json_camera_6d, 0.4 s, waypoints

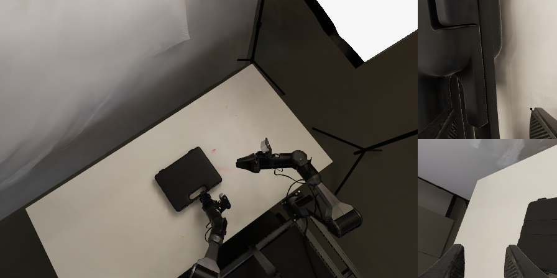R 121 93 1030, -97 7 24, 21 -29 93, 24. L -16 282 1269, -27 -36 89, 37 82 44, 43. Camera 1342, 0 -24 -97
{"right": {"position": [0.121, 0.093, 1.030], "rotation": [-0.133, -0.954, -0.269, 0.214, -0.293, 0.932], "gripper": 0.024}, "left": {"position": [-0.016, 0.282, 1.269], "rotation": [0.892, -0.444, 0.086, 0.365, 0.819, 0.443], "gripper": 0.043}}

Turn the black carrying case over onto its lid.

{"right": {"position": [0.121, 0.093, 1.029], "rotation": [-0.133, -0.952, -0.274, 0.214, -0.297, 0.930], "gripper": 0.023}, "left": {"position": [-0.010, 0.265, 1.172], "rotation": [0.852, -0.523, 0.019, 0.452, 0.753, 0.478], "gripper": 0.050}}
